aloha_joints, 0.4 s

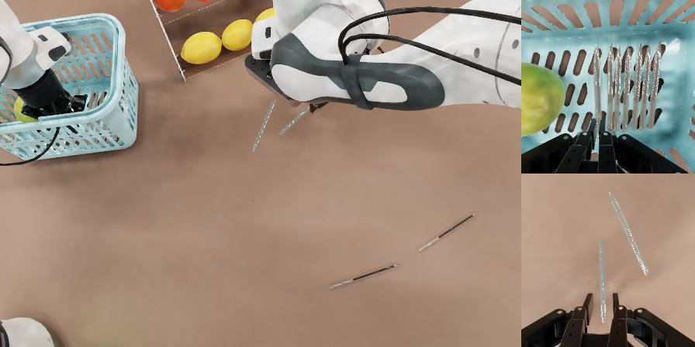R joints 44 61 4 -59 -4 120 -89, 522 46 31, 0 0 -100, 66 75 0, 28. L joints 26 15 -25 -142 12 150 -14, 447 528 42, -9 -1 -100, 9 -100 0, 9. Camera 7 -2 851, 39 14 -91, 8 -99 -12
[0.453, 0.267, -0.439, -2.483, 0.209, 2.626, -0.247, 0.10, 0.775, 1.065, 0.077, -1.025, -0.067, 2.096, -1.559, 0.33]

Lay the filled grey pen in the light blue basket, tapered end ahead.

[0.438, 0.297, -0.423, -2.475, 0.237, 2.647, -0.263, 0.00, 0.775, 1.066, 0.077, -1.024, -0.067, 2.096, -1.559, 0.33]
